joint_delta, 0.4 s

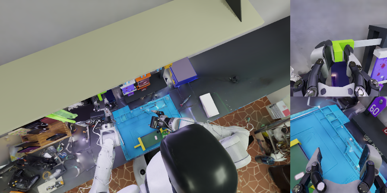R joints -84 -49 47 -134 -75 2 44, 323 -10 123, 60 62 -50, 78 -59 20, 88. L joints -101 50 114 -118 56 25 5, 518 208 324, 95 -19 26, -19 -98 -1, 22. Camera 190 89 1228, 24 -11 -96, -41 -91 0

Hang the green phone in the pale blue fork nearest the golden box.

R638419410506601371814506 L500500500500500500500498
